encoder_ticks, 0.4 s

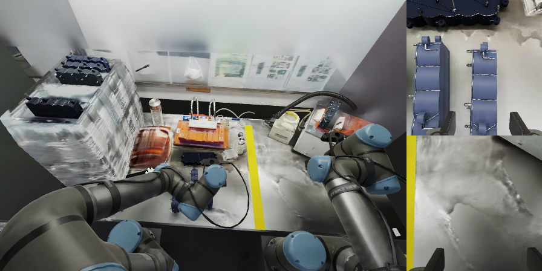R joints -90 -58 -130 -71 91 -1, 311 -440 234, 21 0 -98, 0 -100 0, 88. L joints -126 -82 -142 -32 102 -37, 268 20 95, 34 2 -94, 5 -100 0, 61. Camera -125 52 947, 63 1 -77, 6 -100 3
1021,1386,566,1239,3080,2041,88,620,1119,431,1682,3213,1625,61

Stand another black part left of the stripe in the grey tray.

1021,1386,566,1239,3080,2041,88,625,1099,425,1711,3210,1640,62
